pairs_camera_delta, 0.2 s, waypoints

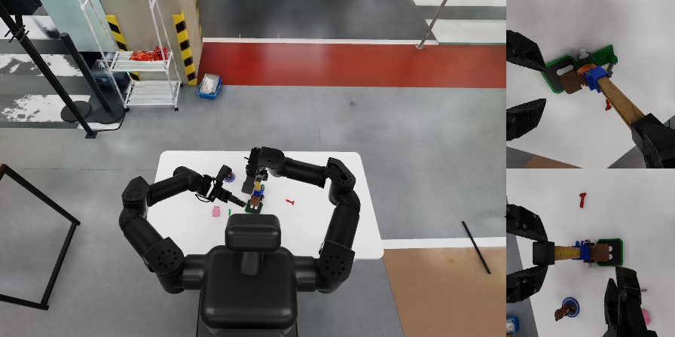R 24 43 1355, 7 30 95, -96 -25 15, 37. L -53 174 1418, 66 39 65, 59 27 -76, 44. Camera 1384, 1 -54 -84

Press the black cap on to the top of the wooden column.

R: position x=+0 y=+1 z=+2 rotation rx=+0.0 ry=+0.1 rz=+0.1 grip=-37 | L: position x=+0 y=+0 z=+0 grip=+1
